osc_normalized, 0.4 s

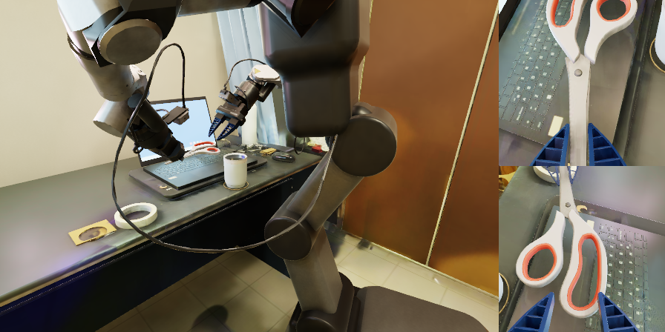R 339 -71 145, 24 75 -62, 97 -14 21, 35. L 351 120 116, 15 -72 -67, -98 -1 -22, 14. Camera -188 720 378, 42 -84 -35, -90 -44 0

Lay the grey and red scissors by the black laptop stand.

[-0.014, -0.286, -0.064, 0.028, 0.036, -0.137, 0.30, -0.053, 0.179, -0.055, 0.009, 0.067, -0.038, 1.00]
